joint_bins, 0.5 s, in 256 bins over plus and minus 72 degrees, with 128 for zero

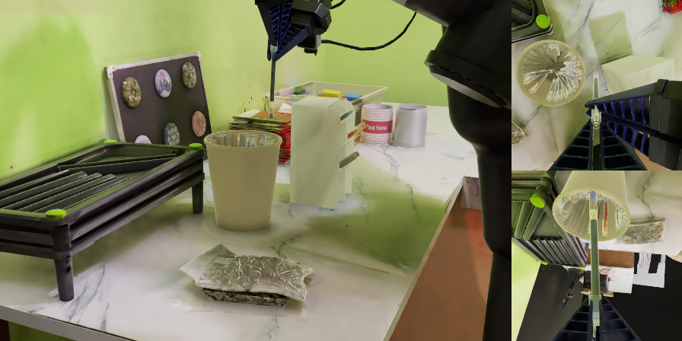R joints 45 -141 -62 -104 -164 44 16, 389 -44 279, 12 67 -73, -99 0 -16, 8. L joints -120 43 -66 -77 111 92 29, 383 -38 307, 14 -24 -96, -17 -96 22, 8. Camera -77 886 383, 45 -85 -28, -88 -47 1

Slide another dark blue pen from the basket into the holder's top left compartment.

127 128 128 128 129 128 129 0 128 128 129 128 128 129 128 58
